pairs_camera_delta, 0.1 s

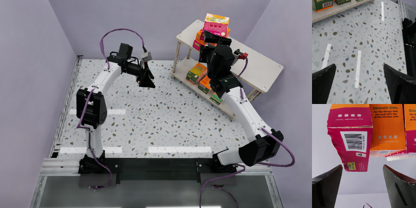R 214 -279 751, 13 -85 52, -1 52 85, 71. L -18 -119 901, 93 22 30, 9 64 -77, 86. Camera 962, 3 -47 -88

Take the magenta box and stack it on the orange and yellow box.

R: position x=+0 y=-17 z=-2 rotation rx=+1.6 ry=-0.5 rz=+0.1 grip=+1 | L: position x=+0 y=+0 z=+0 grip=+1
